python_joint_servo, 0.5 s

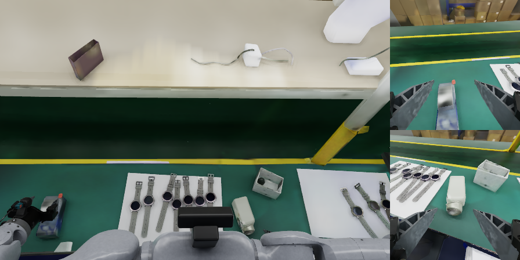R joints -81 4 -16 -136 37 -30 -51, 153 -235 85, 74 19 -64, 25 -97 1, 72. L joints 48 34 10 -110 -86 -20 -16, 256 517 180, 79 -5 -61, -8 -100 -2, 82. Camera -104 54 1165, 56 -6 -83, -3 -100 5
right.servo_j([-1.408, 0.075, -0.281, -2.375, 0.651, -0.531, -0.885])
right.gripper.move(0.072)
left.servo_j([0.833, 0.592, 0.174, -1.912, -1.499, -0.358, -0.287])
left.gripper.move(0.082)

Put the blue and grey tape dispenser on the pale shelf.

right.servo_j([-1.413, 0.058, -0.288, -2.375, 0.636, -0.535, -0.911])
left.servo_j([0.802, 0.340, 0.513, -1.697, -1.567, -0.686, -0.211])
